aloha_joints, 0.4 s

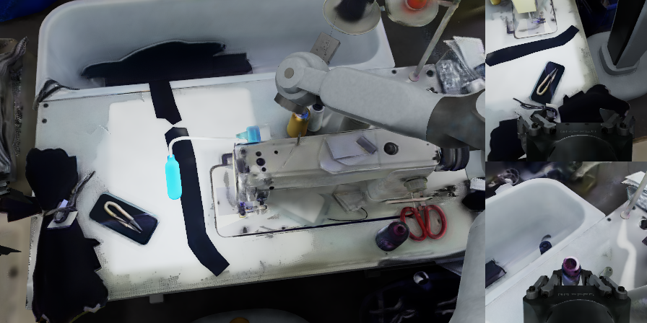R joints 6 62 -75 72 140 11 66, 635 -260 94, 42 -36 -83, -65 -76 1, 31. L joints 93 18 -23 -99 -34 -13 59, 330 373 216, -7 -41 -91, -98 18 0, 89. Camera 90 -1 1075, 35 -4 -94, -11 -99 0
[1.616, 0.311, -0.403, -1.735, -0.589, -0.219, 1.027, 0.87, 0.112, 1.077, -1.317, 1.259, 2.438, 0.199, 1.158, 0.30]

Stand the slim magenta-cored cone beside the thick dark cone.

[1.616, 0.311, -0.403, -1.735, -0.589, -0.219, 1.027, 0.88, 0.138, 1.060, -1.313, 1.316, 2.440, 0.211, 1.192, 0.10]
